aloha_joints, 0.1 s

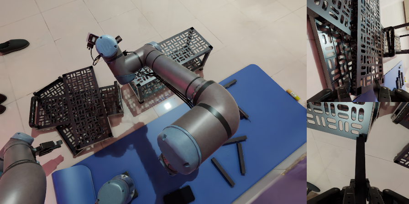R joints 96 -87 106 -152 -104 -9, 632 -90 355, 68 -17 -71, -6 95 -29, 22. L joints 122 -73 112 -96 -135 232, 369 403 123, 3 -81 -59, -9 -59 80, 48. Camera -2 24 1003, 34 -20 -92, -51 -86 0
[2.134, -1.266, 1.959, -1.670, -2.350, 4.047, 0.55, 1.674, -1.511, 1.848, -2.645, -1.818, -0.152, 0.25]

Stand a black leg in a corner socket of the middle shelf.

[2.134, -1.266, 1.959, -1.670, -2.350, 4.047, 0.56, 1.674, -1.507, 1.866, -2.667, -1.817, -0.150, 0.00]
